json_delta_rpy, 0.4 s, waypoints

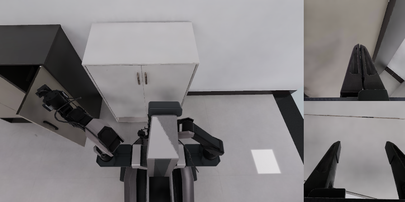R 198 65 124, 91 34 -25, 25 3 97, 59. L 221 553 417, 64 73 -26, 75 -66 0, 0. Camera -166 48 1080, 46 0 -89, -1 -100 0

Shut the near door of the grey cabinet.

{"right": {"position": {"x": -0.2, "y": 0.1, "z": 0.0}}, "left": {"position": {"x": -16.2, "y": 66.6, "z": -18.3}, "rotation": {"roll": -2.2, "pitch": 0.6, "yaw": 0.5}}}
